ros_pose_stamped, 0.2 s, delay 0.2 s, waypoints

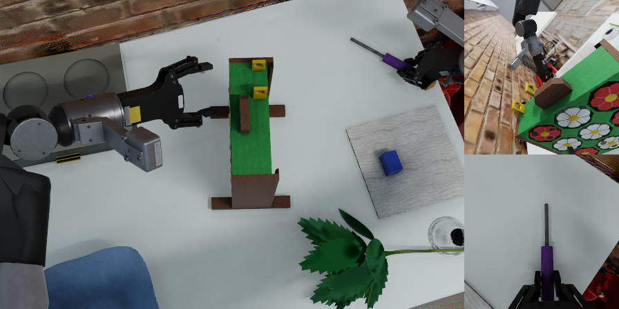R 509 -422 19, 42 34 -84, 62 -78 0, 17. L 503 -43 175, 13 -93 -35, -68 17 -71, 64. Camera 157 14 980, 28 -8 -96, -28 -96 0
right_pose: {position: {x: 0.5094, y: -0.4218, z: 0.0190}, orientation: {x: -0.906, y: -0.316, z: -0.265, w: 0.094}}
right_gripper: {position: 0.0167}
left_pose: {position: {x: 0.5027, y: -0.0430, z: 0.1753}, orientation: {x: 0.339, y: -0.749, z: 0.546, w: 0.161}}
left_gripper: {position: 0.0643}

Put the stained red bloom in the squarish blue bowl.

right_pose: {position: {x: 0.4949, y: -0.3920, z: 0.0770}, orientation: {x: -0.886, y: -0.361, z: -0.268, w: 0.115}}
right_gripper: {position: 0.0000}
left_pose: {position: {x: 0.5027, y: -0.0430, z: 0.1753}, orientation: {x: 0.339, y: -0.749, z: 0.546, w: 0.160}}
left_gripper: {position: 0.0631}
